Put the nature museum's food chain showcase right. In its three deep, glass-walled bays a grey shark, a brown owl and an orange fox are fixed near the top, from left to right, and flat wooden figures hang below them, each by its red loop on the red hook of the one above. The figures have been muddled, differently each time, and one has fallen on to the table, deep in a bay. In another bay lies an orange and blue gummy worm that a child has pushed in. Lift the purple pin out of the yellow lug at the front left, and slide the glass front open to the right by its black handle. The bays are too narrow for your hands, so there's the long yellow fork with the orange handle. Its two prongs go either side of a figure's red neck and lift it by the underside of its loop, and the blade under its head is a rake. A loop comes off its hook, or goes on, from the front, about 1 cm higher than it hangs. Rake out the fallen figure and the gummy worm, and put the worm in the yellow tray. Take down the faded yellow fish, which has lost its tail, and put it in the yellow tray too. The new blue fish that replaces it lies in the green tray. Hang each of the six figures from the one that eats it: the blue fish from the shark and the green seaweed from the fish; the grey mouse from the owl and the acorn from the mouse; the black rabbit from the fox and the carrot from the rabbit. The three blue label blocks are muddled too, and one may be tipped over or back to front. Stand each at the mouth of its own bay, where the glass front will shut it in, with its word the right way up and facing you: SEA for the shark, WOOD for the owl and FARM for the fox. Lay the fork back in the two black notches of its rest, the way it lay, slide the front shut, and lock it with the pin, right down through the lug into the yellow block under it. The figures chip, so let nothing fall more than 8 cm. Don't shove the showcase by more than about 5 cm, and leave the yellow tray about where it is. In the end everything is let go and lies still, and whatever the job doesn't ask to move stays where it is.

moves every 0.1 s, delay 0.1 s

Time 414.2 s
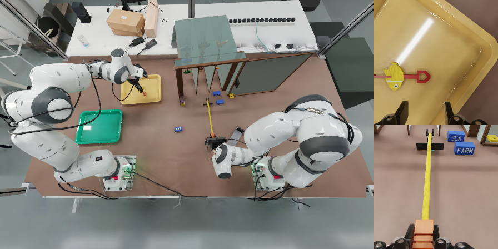C572 R541756310496563578599495509022e597609281 L403740395500600500565500424046e370610300

R470500459499505506490
R470502458498506505490
R470505457497506505490
R470507456497506505490
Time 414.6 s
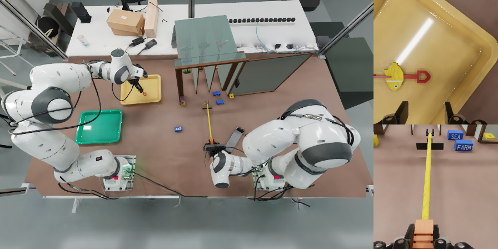C572 R537753298498562578600496506022e594610277 L403740395500600500565500424046e370610300

R471508456497506505490
R472509455497507504490
R472509454497507504490
R471495463500506504490
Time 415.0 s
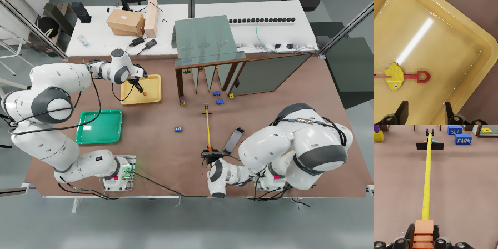C572 R534753288500563578600496503022e590612275 L403740395500600500565500424046e370610300

R471481472502505504490
R479468482504504505490e503493482
R486459488505503504490e516484477
R497462494504501504490
